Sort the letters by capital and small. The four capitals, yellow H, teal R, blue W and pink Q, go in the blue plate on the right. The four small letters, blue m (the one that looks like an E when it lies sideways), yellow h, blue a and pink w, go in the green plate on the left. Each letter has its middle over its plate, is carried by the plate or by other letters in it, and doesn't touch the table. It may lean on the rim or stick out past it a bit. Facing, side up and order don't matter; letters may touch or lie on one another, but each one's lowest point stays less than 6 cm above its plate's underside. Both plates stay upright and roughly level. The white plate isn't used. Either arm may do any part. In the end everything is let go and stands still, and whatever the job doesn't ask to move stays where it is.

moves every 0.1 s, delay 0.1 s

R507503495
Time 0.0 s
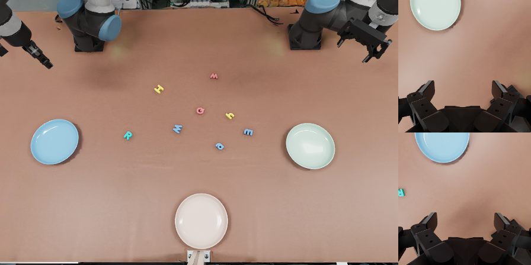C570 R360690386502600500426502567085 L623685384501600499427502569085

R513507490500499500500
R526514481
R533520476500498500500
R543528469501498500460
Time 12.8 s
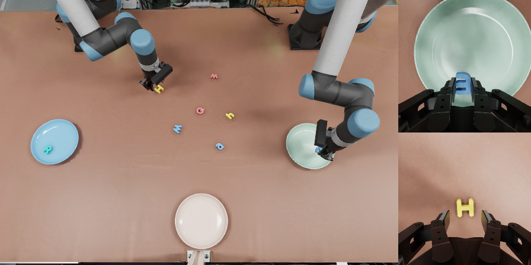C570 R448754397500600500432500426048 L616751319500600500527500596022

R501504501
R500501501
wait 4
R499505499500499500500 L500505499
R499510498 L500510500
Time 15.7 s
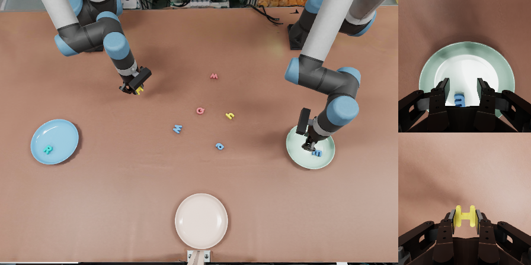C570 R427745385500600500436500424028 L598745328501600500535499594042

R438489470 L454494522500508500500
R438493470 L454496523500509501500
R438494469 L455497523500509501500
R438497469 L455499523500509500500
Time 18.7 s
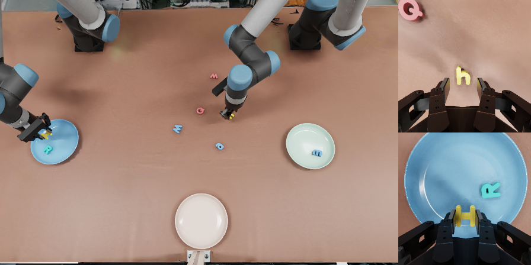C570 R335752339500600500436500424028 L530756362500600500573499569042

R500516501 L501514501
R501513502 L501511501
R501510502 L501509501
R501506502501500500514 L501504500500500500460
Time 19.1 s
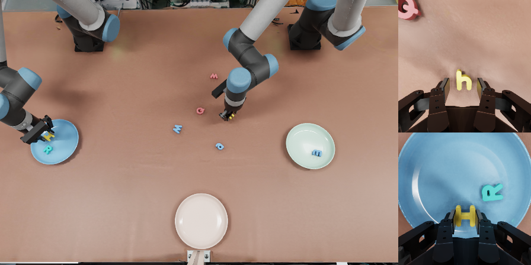C570 R335757339500600499436499424028 L529760362500600500573500569042

R501505502501500500512 L501502501500500500460
R501503502501500500512 L502500501500500500460
R501502502500500500507 L502500501500500500473
R501501502 L502500501500500500478
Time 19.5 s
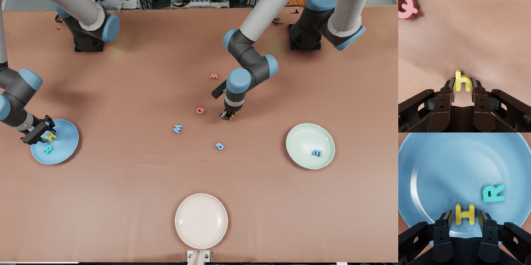C570 R335758339500600500436500424040 L529760362500600500573500569022

R501501502 L502500501500500500478
L502500500500500500478
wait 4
R502491500 L503491500
R504482500 L505483499
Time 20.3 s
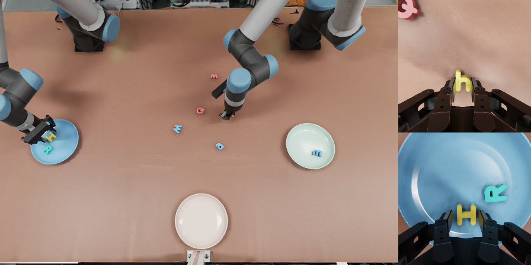C570 R335758340500600500436500424040 L529760362500600500573500568022

R518472501500504500500 L516473495
R529468501500508500500 L526469491
R550468502500513500509 L536471488
R562471502500514500509 L540476487
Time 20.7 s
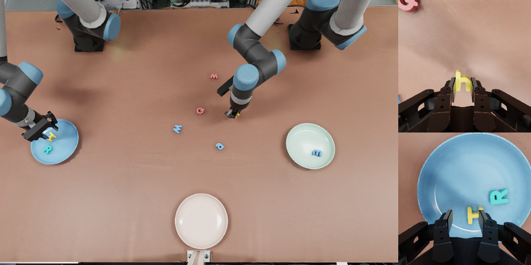C570 R343749340500600500431501428040 L536752360500600500573500568022

R573479502500516500509 L543483486
R575484503500516500500 L544485485
R576490503499518501500 L545489485
R576491503499519501500 L545490486
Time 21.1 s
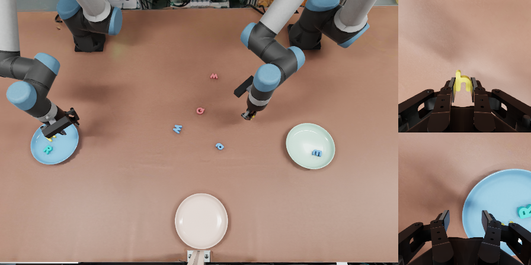C570 R368742342500600501418501443049 L551746355500600500573500569022

R575495503499520500500 L545493486
R576496502500521500500 L545494486
R576500503500521500500 L546496485
R577502503500522500500 L546496486
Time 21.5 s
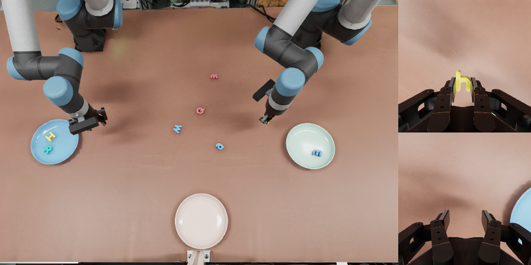C570 R396740343500600500406500465049 L567743349500600500573500569022

R576505504500522500500 L546497486
R577506503500522500500 L546498486
R577508503500521500500 L546500485
R576509503500520500500 L546502486
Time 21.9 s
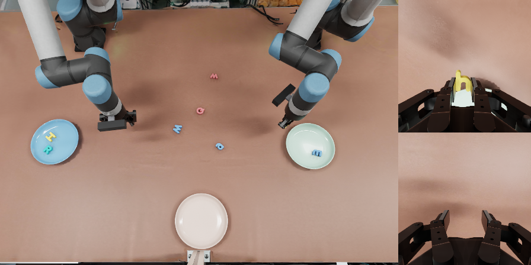C570 R424742345500600500400500492049 L583743344500600500573500569022

R576512503500520500500 L545504486
R576514503500519500500 L545505485
R570516503500518500500 L544507485
R564518503500517500500 L544508485
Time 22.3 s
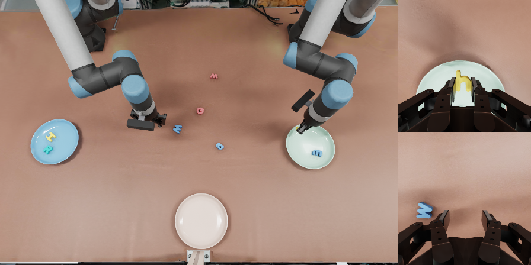C570 R451746347500600500401500517049 L600744339500600500573500569022

R550519502500515500500 L539511486
R541520501500513500500 L535514487
R524517500500510500500 L522514491
R514515500500507500500 L513512495
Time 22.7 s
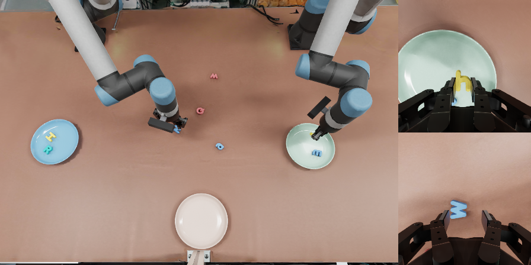C570 R469752348500600500406500535049 L614749334500600500573500569022

R505509499500503500500 L504506497
R503505499 L502503499
R501502499
hold
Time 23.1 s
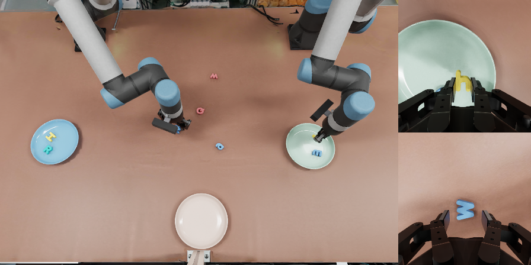C570 R471755348500600500408500539049 L616751333500600500573500569022

hold
hold
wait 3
R500504499 L500506500
R500509499500501500500 L500511500
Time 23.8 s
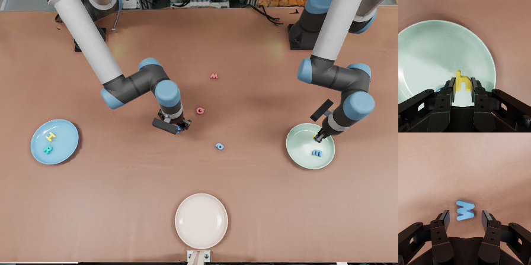C570 R471755348500600500408500539049 L616751333500600500573500569022

R500513500 L500515500
R499514501 L500515500
R499512501 L500512500
R499510501 L500510501
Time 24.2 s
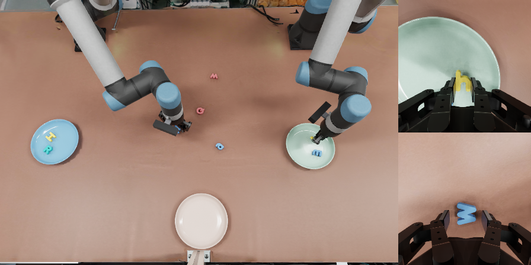C570 R471759347500600499408500540049 L616756333500600500573500569022

R499506501501501500460 L500506501500500500514
R498502501501501500460 L501504502500500500512
R499501502501501500460 L500501501500500500512
R499500501500500500465 L500501501501500500507
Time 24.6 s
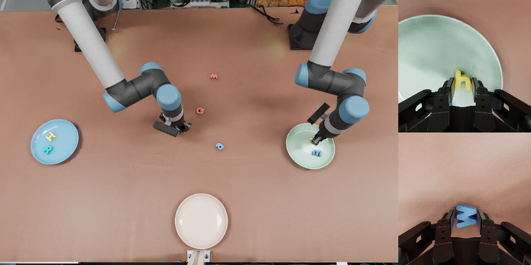C570 R471761347500600500408500540031 L616758333500600500573500569030

R499500501500500500472
R499500501500500500472
R499500501500500500472
hold
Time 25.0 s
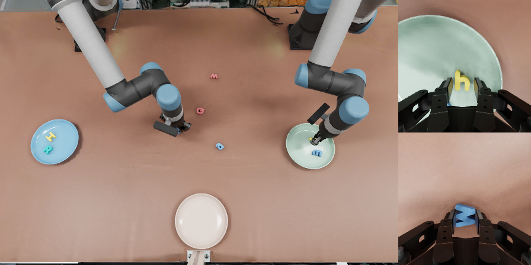C570 R471761347500600500408500540028 L616758333500600500573500569034

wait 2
R497492501 L498491500
R495483500 L496483500
R482472498 L482472499
R471466495 L469469498
R450465491 L453471496499499500507
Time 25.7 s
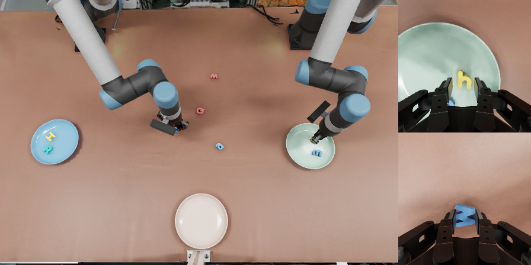C570 R468755347500600500408500540028 L612752333500600501573499569034

R437468489 L447477496499499500507
R426475487 L442483495499498500507
R425480487 L442486496
R424486487 L442491495
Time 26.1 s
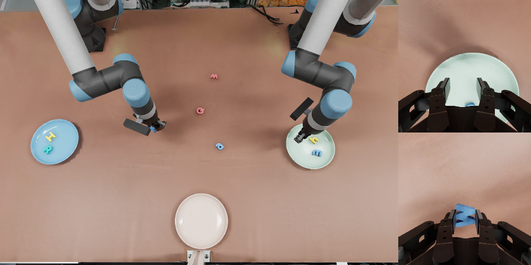C570 R445745343500600500408500540028 L594745332500600500572500570041

R424488487 L441495496
R424491487 L441498496500499500500
R424493487 L441499496
R423497487 L441502496500498500500
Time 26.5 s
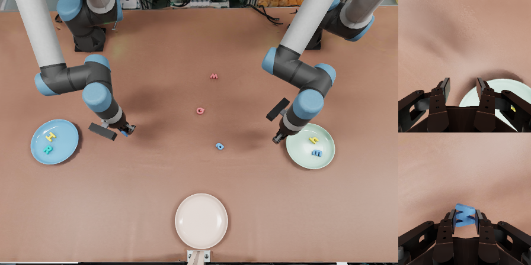C570 R418742338500600500408500540028 L572743331500600500571500570041

R423498487 L441503496
R423500487 L441505497500498500500
R424501487 L441506497
R424505486 L441509497
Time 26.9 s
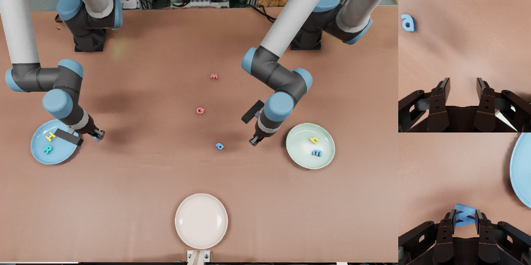C570 R393742334500600500408500540028 L554743329500600500570500572041

R425507487 L442510496500499500500
R430511488 L443513496
R436512489 L443515497500498499500
R449514490 L451517498
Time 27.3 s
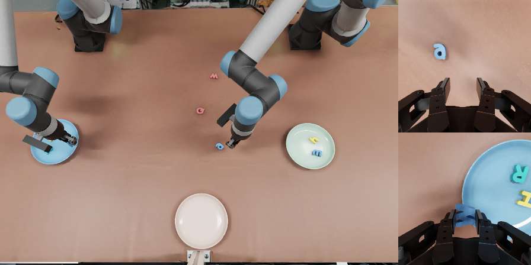C570 R363745328500600500408500540028 L530747328500600500569500573041

R460515492 L460518498
R477514495 L476516499
R486513496 L486514499
R495507498 L495508500
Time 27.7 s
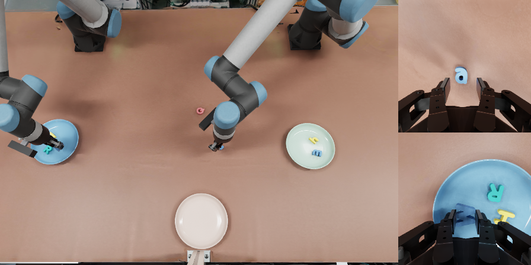C570 R350750326500600500408500540028 L517753327501600500568500573041

R498503499 L497504499
hold
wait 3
R500505500 L499505500
R500510500 L499510500
